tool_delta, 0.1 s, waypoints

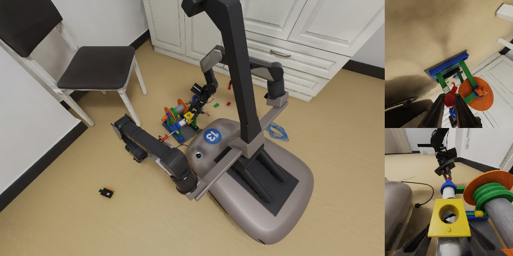R -13 865 635, -58 65 -50, -65 0 76, 44. L -196 912 475, 48 44 76, -57 -50 65, 16. Camera 1061, 0 85 53, 100 0 0

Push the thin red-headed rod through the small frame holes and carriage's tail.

R500500500499499500456 L496499508500500500484
